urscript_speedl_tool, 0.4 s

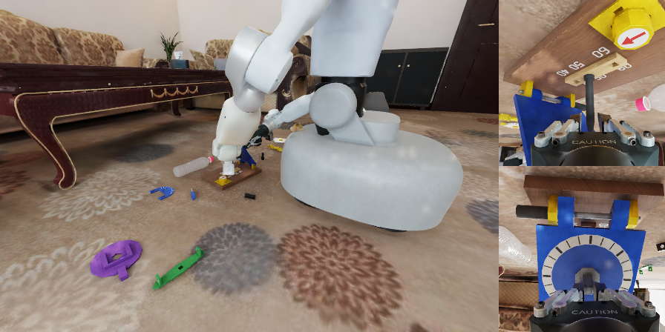R -37 347 1001, -63 35 -69, 75 4 -66, 14. L -86 381 946, -3 49 87, -100 0 -3, 24. Camera 474, 0 41 91, 100 0 0

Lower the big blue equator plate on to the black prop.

speedl(in_tool([0.000, 0.000, 0.000, 0.00, 0.00, 0.00]), a=5) # right
rq_move(255) # right
speedl(in_tool([-0.004, 0.003, -0.107, 0.01, 0.04, 0.00]), a=5) # left
rq_move(192) # left
